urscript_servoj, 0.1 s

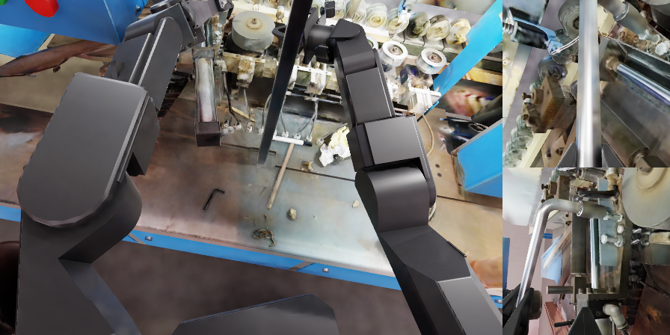R joints -75 6 10 -30 -81 -16 53, 770 -114 349, 66 70 -28, -3 -34 -94, 0. L joints 95 -3 -94 22 34 -23 -20, 804 90 378, 88 -15 -44, -47 -31 -83, 14. Camera 230 88 766, 42 -16 -89, -18 -98 9
servoj([-1.3130, 0.0999, 0.1829, -0.5212, -1.4131, -0.2790, 0.9325]) # right
rq_move(255) # right
servoj([1.6565, -0.0564, -1.6469, 0.3846, 0.5978, -0.4009, -0.3534]) # left
rq_move(220) # left

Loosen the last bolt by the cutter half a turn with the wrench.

servoj([1.6470, -0.0643, -1.6528, 0.3879, 0.5928, -0.4042, -0.3574]) # left
rq_move(255) # left
